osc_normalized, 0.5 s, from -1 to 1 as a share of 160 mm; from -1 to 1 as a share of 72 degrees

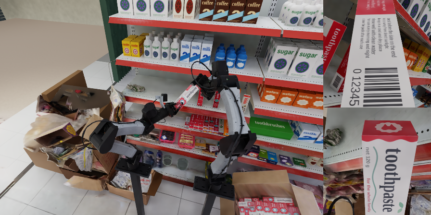R 276 -61 433, 61 57 -55, 4 -71 -70, 81. L 260 26 326, 65 -71 27, -73 -50 47, 31. Camera -564 -102 914, 77 22 -60, 27 -96 0

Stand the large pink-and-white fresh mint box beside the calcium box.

[0.000, 0.001, 0.001, 0.000, 0.000, 0.000, -0.68, -0.002, 0.001, 0.002, -0.001, -0.002, 0.003, 0.52]
